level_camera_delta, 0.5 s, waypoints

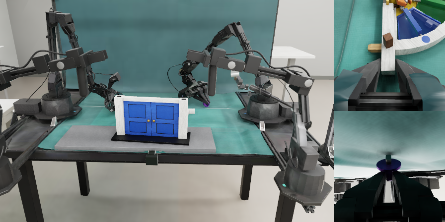R 205 458 1303, 54 63 -56, 73 -1 68, 6. L -178 462 1202, 83 56 -1, -2 1 -100, 19. Camera 477, 0 36 93, 100 0 0

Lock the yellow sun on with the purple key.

R499499504501501501494 L501500500500501501493
